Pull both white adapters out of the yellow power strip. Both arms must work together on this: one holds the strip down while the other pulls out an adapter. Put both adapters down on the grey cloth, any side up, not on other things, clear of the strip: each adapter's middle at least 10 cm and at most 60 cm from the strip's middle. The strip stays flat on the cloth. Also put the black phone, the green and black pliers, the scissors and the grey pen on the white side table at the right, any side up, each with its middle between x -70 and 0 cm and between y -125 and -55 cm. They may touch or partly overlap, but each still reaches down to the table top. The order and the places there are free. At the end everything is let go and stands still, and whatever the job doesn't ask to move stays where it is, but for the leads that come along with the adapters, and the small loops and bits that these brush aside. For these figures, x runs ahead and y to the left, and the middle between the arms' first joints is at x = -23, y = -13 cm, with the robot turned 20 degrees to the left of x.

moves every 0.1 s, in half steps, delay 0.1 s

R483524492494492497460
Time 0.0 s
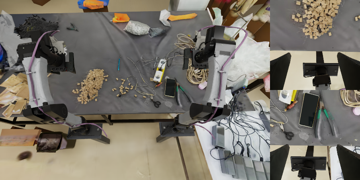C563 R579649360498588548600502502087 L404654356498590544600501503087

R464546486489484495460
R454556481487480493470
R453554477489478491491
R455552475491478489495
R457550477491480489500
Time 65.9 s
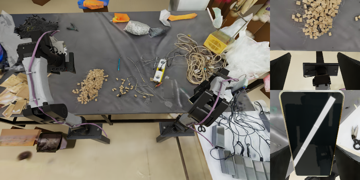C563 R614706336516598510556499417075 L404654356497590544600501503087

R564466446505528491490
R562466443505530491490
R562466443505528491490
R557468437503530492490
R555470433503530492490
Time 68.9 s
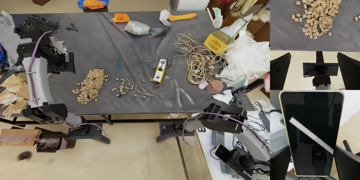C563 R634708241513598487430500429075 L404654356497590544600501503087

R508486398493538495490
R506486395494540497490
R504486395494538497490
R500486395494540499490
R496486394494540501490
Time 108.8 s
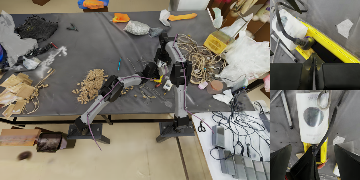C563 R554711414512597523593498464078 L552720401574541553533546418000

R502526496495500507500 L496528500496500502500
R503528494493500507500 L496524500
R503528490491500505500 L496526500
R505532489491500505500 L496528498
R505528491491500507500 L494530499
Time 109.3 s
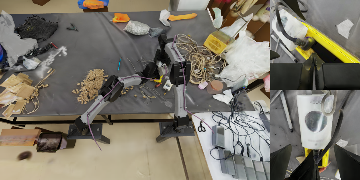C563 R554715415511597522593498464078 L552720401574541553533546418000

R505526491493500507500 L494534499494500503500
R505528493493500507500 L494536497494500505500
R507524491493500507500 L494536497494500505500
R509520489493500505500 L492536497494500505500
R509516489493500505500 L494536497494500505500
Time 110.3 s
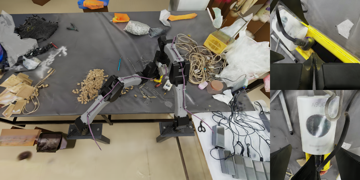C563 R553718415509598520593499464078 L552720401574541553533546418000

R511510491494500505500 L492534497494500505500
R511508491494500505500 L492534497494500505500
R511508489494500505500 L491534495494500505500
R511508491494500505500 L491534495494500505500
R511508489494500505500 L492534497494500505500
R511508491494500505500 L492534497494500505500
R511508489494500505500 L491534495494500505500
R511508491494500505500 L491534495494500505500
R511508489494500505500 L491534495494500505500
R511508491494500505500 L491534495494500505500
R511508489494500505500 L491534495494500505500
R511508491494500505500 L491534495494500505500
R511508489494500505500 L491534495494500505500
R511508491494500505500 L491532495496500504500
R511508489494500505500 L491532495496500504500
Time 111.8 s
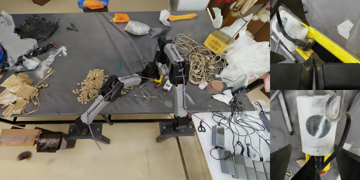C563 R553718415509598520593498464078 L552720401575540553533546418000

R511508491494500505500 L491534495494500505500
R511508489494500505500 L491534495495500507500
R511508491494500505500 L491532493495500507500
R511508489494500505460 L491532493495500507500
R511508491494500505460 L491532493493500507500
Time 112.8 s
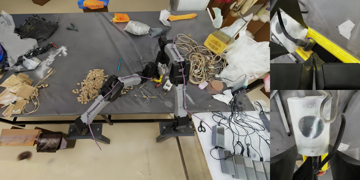C563 R555718415510598520593498464055 L552720402575540553533546418000

R500438516519500506490 L470614469478500523500
R500420520525500505490 L470614469478500521500
R501402526529500507490 L470614469480500520500
R503404526529500507490 L470614469478500521500
R503404526529500505490 L470614469478500521500
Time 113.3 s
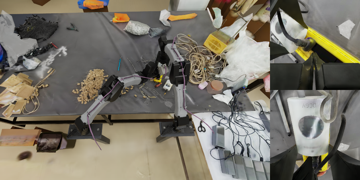C563 R554718415510597520593498464055 L552720402575541552533546418000

R498418518523500505490 L470614469480500520500
R495430513517500504490 L470614469478500521500
R495438511515500504490 L470614469478500521500
R495444509513500505490 L472614469480500520500
R493450505508500503490 L472614469480500520500
R492454503506500503490 L470614467478500521500
R490458503506500503490 L470614469478500521500
R488462503506500503490 L470614469478500521500
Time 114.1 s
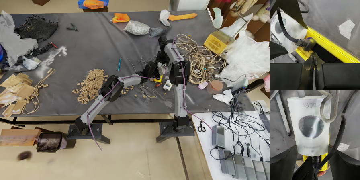C563 R554718415510597520593498464055 L552720402575541552533546417000

R485466506504500504490 L470614469478500521500
R483470506500500504490 L470614469480500520500
R483470506 L472614469480500520500
R483470506505500506490 L470614469478498521500
R482472504505500506490 L470614469478498521500
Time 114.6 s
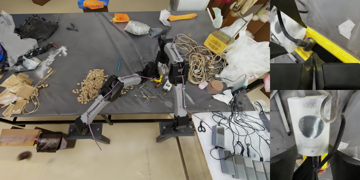C563 R554718415511598517593496464055 L552720402575541552533546417000

R482472504507500505490 L470614469480498520500
R482472504507500505490 L470614469480500520500
R482474504507500505490 L470616469478500521500
R482474504507500505490 L470614469478498521500
R482474504507500505490 L470614469480498520500
R482474504507500505490 L470614469480498520500
R482472504507500505490 L470614469478498521500
R484474504507500505490 L470614469478500521500
R489460507511500507490 L470614469480498520500
R491448513517500506490 L470614469480498520500
R496434517523500507490 L470614469478498521500
R498422520527500509490 L470616469478500521500
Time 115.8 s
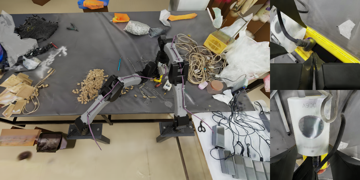C563 R554718415512598517593495464055 L552720402575541552533546417000

R503408524531500508490 L470614469480500520500
R507396527535500508490 L472614467480500520500
R509400525531500508490 L474614465478500521500
R508408521527502507490 L474614463478500521500
R505432511517502506490 L476614463478500521500
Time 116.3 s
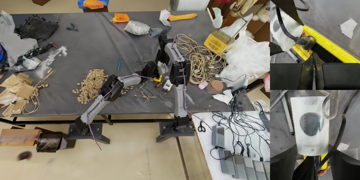C563 R554714417510596525593500464055 L551720402575541553533546418000

R504462498506502503490 L476614463478500521500
R505486489498500502490 L476614463478500521500
R502494486494500501490 L476614463478500521500
R500500486492500501490 L476614463478500521500
R501504488494500501490 L476614463478500521500
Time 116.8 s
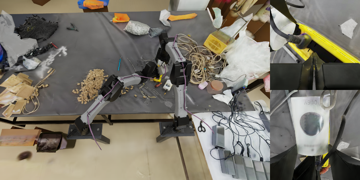C563 R553711417509596527593502463055 L551720402575541553533546418000

R499510494494498501490 L476614465478500521500
R499516490492498501490 L476614465478500521500
R501514492492498501490 L476614463478500521500
R497514494490498499490 L476614463480500520500
R496512496490498499490 L476614463480500520500
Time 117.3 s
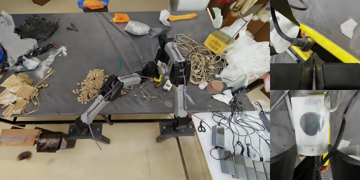C563 R553712416509597524593500463055 L551720402575541553533546418000

R496512498492498501490 L474614463478500521500
R498510496 L474614465478500521500
R500506496 L474614463478500521500
R502506496 L476614463478500521500
R501506494 L476614463478500521500
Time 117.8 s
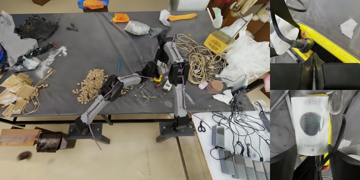C563 R552713417510597522593499463055 L551720402575541553533546418000

R501506494 L476614463480500520500
R501506494 L476614463480500520500
R501506494 L476614463478500521500
R501506494 L474614465478500521500
R501506494 L474614465480500520500
R501506494 L476614463478500521500
R502506496 L476614463478500521500
R502506496 L476614463480500520500
R502506496 L476614463480500520500
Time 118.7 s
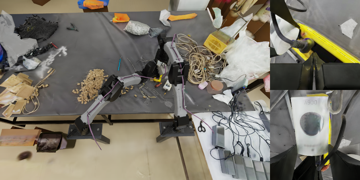C563 R552713416510597521593499463055 L551720402575541553533546418000

R502506496 L474614463478500521500
R502506496 L474614465478500521500
R502506496 L476614463478500521500
R502506496 L476614463480500520500
R502506496 L476614463480500520500
R502506496 L474614463478500521500
R502506496 L474614465478500521500
R502506496 L476614463478500521500
R502506496 L476614463480500520500
R502506496 L476614463480500520500
R502506496 L474616463478500521500
R498516498 L474616465478500521500
R492526499 L474614463478500521500
R494538497 L476614463478500521500
R493548495 L476614463478500521500
R494552487494500499490 L476614463480500520500
R496550486 L476614463480500520500
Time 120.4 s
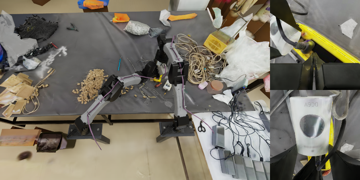C563 R552717418509597522593500463055 L551720402575541553533546418000

R496542486494500499515 L476614463478500521500
R496542482492500499516 L474614465478500521500
R496540482490500497514 L474614465480500520500
R499528488494500499500 L476614463480500520500
R499522492 L476614463478500521500
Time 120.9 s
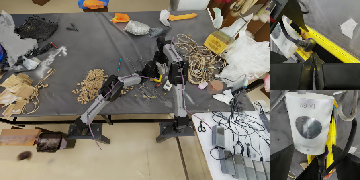C563 R551720417508597522593500464069 L551720402575541553533546418000

R499520492 L474614463478500521500
R499520494 L474614465478500521500
R501480494506500495500 L476614463478500521500
R502440496515498492500 L476614463480500520500
R500400496523498489500 L476614463480500520500
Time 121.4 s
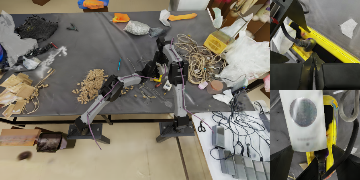C563 R551721416509597521593499464069 L551720402575541553533546418000

R501356506535498488500 L474614463478500521500
R508338515543498485500 L474616465478500521500
R516346514542498483500 L474614465478500521500
R527402539536500480500 L476614463478500521500
R531450563532502480500 L476614463480500520500
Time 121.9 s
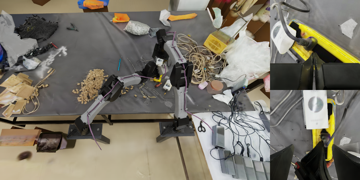C563 R548698418511591540594503467069 L551720402575541553533546418000

R532480565526504481500 L476614463480500520500
R531518561518504484500 L474614463478500521500
R534548552509506487500 L474614465478500521500
R533560544503506488500 L474614463478500521500
R529544527499506490500 L476614463480500520500
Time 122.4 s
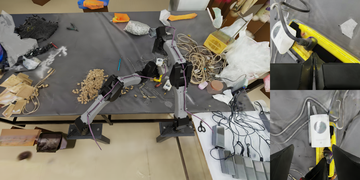C563 R549697429514584553595503469069 L551720402575541553533546418000

R531530523501506492500 L476614463478500521500
R531518523505506493500 L476614463478500521500
R531518523506506495500 L474614463478500521500
R534528516499506494500 L476614463480500520500
R533536510495506494500 L476614463478500521500
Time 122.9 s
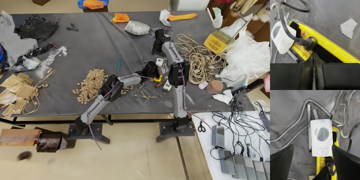C563 R549703432515584552595503469069 L551720402575541553533546418000

R531536510495506494500 L474614463478500521500
R527524511500506496500 L474614465480500520500
R526514513502506496500 L476614463478500521500
R526512513502506498500 L476614463478500521500
R528514513502506498500 L476614463480500520500
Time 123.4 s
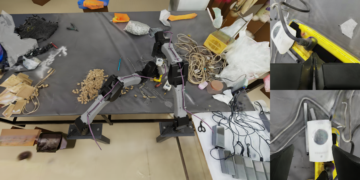C563 R550709432516586549595501469069 L551720402575541553533546418000

R526510513502506498500 L476614463478500521500
R525506511502504498500 L474614463478500521500
R523504511504504498500 L474614465480500520500
R523502511504504498500 L476614463478500521500
R523504509502504496500 L476614463478500521500
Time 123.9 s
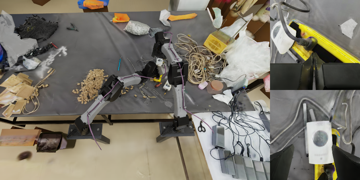C563 R550710432515586549595501469069 L551720402575541553533546418000

R525506505500504496500 L476614463480500520500
R525504507502506496500 L476614463480500520500
R525504507502506496500 L474614463478500521500
R525504505502506496500 L474614465478500521500
R525504505502506496500 L474614463478500521500
R525506505500506496500 L476614463478500521500
R525506505500506496500 L476614463480500520500
R525504507502506496500 L476614463480500520500
R525504507502506496500 L474614463478500521500
R525504505502506496500 L474614465478500521500
R525504507502506496500 L476614463478500521500
R525504505502506496500 L476614463478500521500
R525504505502506496500 L476614463480500520500
R525504505502506496500 L476614463480500520500
R525504505502506496500 L474614463478500521500
R525504505502506496500 L474616465478500521500
R523504505 L474614465478500521500
R520504502 L476614463478500521500
R512504501 L476614463480500520500
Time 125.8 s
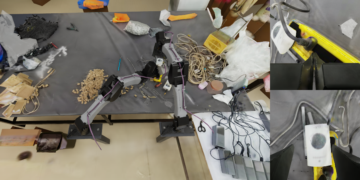C563 R552710433516585550595501468069 L551720402575541553533546418000

R506506499 L476614463480500520500
R506506499 L474614463478500521500
R506506499 L474614465478500521500
R506506499 L476614463478500521500
R506506499 L476614463478500521500
R507524495494498499500 L476614463480500520500
R511542491490494501500 L476614463480500520500
R511554491488492501500 L474614463478500521500
R507562489486490502500 L474614465478500521500
R499562490486490504500 L474614465478500521500
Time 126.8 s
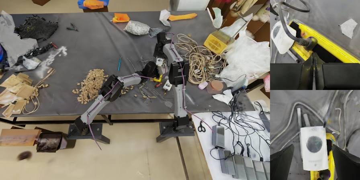C563 R554713433516586549595500468069 L551720402575541553533546418000

R495558489486490504500 L476614463478500521500
R497556490486490504500 L476614463480500520500
R497556490486490504500 L476614463480500520500
R497542494490492503460 L474614463478500521500
R498524496494494503460 L474614465478500521500
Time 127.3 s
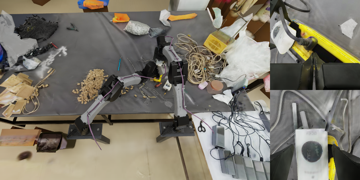C563 R554722432514589544596499473061 L551720402575541553533546418000

R496516496494496505460 L476614463478500521500
R496516496496498504460 L476614463480500520500
R496516498496498504460 L476614463480500520500
R484480504502494502490 L474614463478500521500
R471444511510488501490 L474614465478500521500
R453426509514484500490 L474614465478500521500
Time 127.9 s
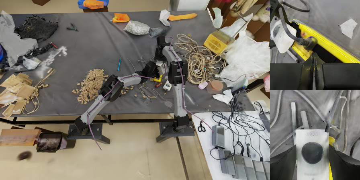C563 R554722432513589544597498474054 L551720402575541553533546418000

R441412509520484500490 L476614463480500520500
R432384500522482499490 L476614463480500520500
R433354494526482499490 L476614463478500521500
R450330486528484499490 L474614465478500521500
R469326477526486497490 L474614465480500520500
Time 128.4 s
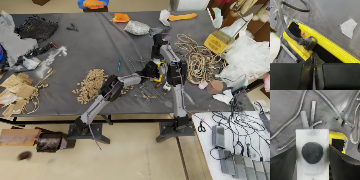C563 R545712433509586551599500483054 L551720402575541553533546418000

R483374478518490498490 L476614463480500520500
R490422485512492497490 L476614463478500521500
R491460489506496497490 L474614463478500521500
R491472489504496498490 L476614463480500520500
R491472489 L476614463478500521500
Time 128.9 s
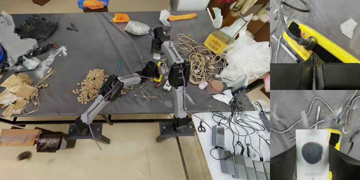C563 R544697432507581558599501487054 L551720402575541553533546418000

R490472487 L474614463478500521500
R490472487 L474614465480500520500
R489470489 L476614463480500520500
R489466491506498499490 L476616463478500521500
R489466491506498499490 L474614463478500521500
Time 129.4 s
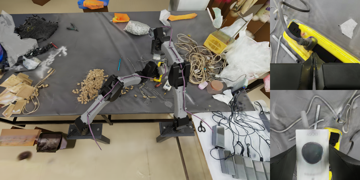C563 R544698431507582557599500487054 L551720402575541553533546418000

R489466491506498499490 L474614465480500520500
R489466491506498499490 L476614463480500520500
R489466491506498499490 L476614463478500521500
R491466493506498499490 L474614463478500521500
R493468495506498499490 L474614465480500520500
R498478498 L476614463480500520500
R502492498 L476614463478500521500
L476614463478500521500
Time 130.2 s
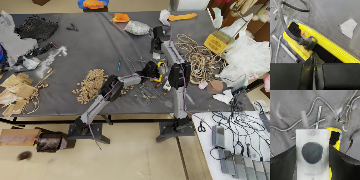C563 R542694430507580559599500488054 L551720402575541553533546418000

L474614465478500521500
L476614463480500520500
L476614463480500520500
L474614463478500521500
R500496500 L474614465478500521500
R500496500 L474614463478500521500
R500496500 L476614463478500521500
R500496500 L476614463478500521500
R527496487494504501490 L478586466482500516500
R553496474488506501490 L482556470485500514500
R573496465484508504490 L485532472487500512500
R589496468489510505490 L489504475491500509500
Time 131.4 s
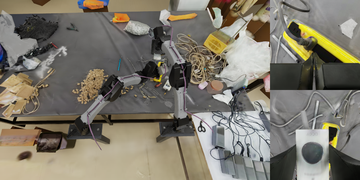C563 R545694427508583556599498488054 L551720402575541553533546418000

R593500469491510505490 L492478479494500505500
R585504466493506505490 L496452482498500500500
R577508469497504506490 L492430481500498496500
R577510469499502506490 L489406477501494492500
R577510467499502506490 L487388477503492490500
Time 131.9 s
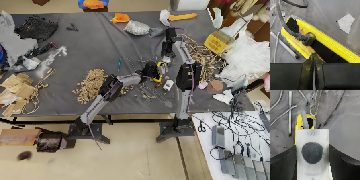C563 R563694419512585550598498480054 L549720400573545551531544416000

R577518467499502506490 L474376469502484486500
R575526469499502506490 L459364462504478481500
R571532470499502506490 L457354459506474479500
R544526481 L481362472510480479500
R535540486499500506490 L475368475510478479500
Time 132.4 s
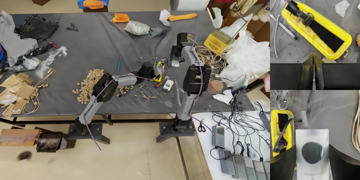C563 R579697412515586550597497476054 L540716394568549554538539416000

R531556488 L456382471506476481500
R538570482499502506490 L442386468504472481500
R536582482496504504490 L437376479506470479500
R527586487496502504490 L432374488505470477500
R519586490497502506490 L429380494505470477500
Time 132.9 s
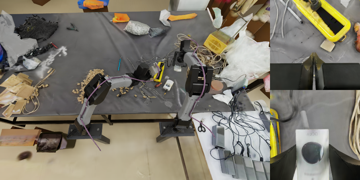C563 R586709409515585551597498474054 L529709388561550561550535421000

R515586490495502507490 L423390499503470477500
R515590490493502507490 L412396508504468479500
R511592491491502507490 L411402510504468481500
R509590489489500507490 L409408515504468481540
R507582487489500507490 L411412516504468481540
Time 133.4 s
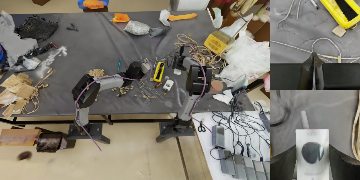C563 R588718409516583553596498473054 L514702387554550568564529428007

R505570491491500507490 L413416518504470481540
R505558491491500507525 L412420518504470481540
R505552491491500507525 L410420519504470483540
R505548491491500507521 L414424520504470483522
R502520486489500507500 L414424520504470483506
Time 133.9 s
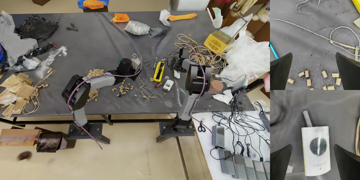C563 R588722409516583553596498473078 L496699391543552573576522439084

R502492480489500507500 L412426520504472483500
R500466482493500507500 L415426518506472485500
R502430498503500506500 L415426518506472483500
R501406508509500505500 L417428516504474483500
R502404514511500505500 L417430516504474485500
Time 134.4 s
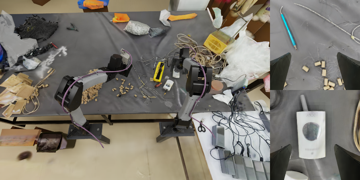C563 R587718402515587546596497474078 L478697396532555577587516453086

R502436516509500505500 L417428518506474485500
R502468518505500506500 L421426515506476485500
R502494514 L425424515508478485500
R501500512 L426422519510478485500
R502500514 L428418520510478485500
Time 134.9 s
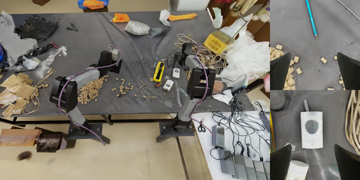C563 R587708403516586549596498474078 L460697400519560577594511468086

R502500514 L434416520510480485500
R502500514 L458410519517486486500
R502500514 L470406522518488486500
R502500514 L474410517517490488500
R503504512 L470408520519490488500
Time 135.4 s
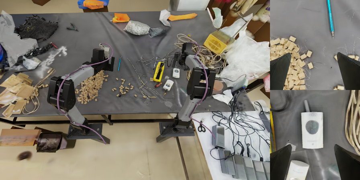C563 R587707403515585550596498474078 L447697402512564575598506479086

R503512506 L474412517519490490500
R502516502 L480416514517492492500
R500518500 L485416514519494492500
R502518500 L488416516519494492500
R502520500 L485420514517494494500
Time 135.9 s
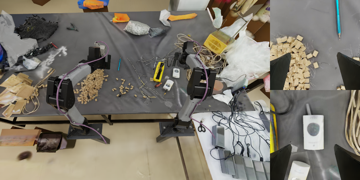C563 R587705404514585551597500474078 L441696403509565575599504485086

R502518500 L487420514517494494500
R502518500 L487422514519494494500
R502518500 L493426513519496494500
R502518500 L499428510517498494500
R502518500 L503428510517498494500
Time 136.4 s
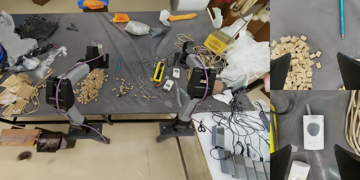C563 R587706404514585551597500474078 L439695404508565575599503488086

R502516500 L503428510520498496500
R502510500 L501428510520498496500
L501430510518498496500
L501430510518498496500
L501428510520498496500
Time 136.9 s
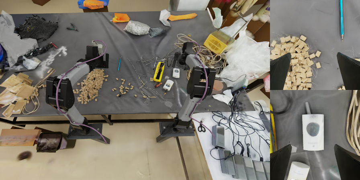C563 R587708404513586549597500474078 L439694404508565575599502488086

L501430510518498496500
L501430510518498496500
L501430510518498496500
L501430510518498496500
L501430510518498496500
L501430510518498496500
L501430510518498496500
L501436506518498496500
L500450502514498498500
L500470502508498499500
L500486504
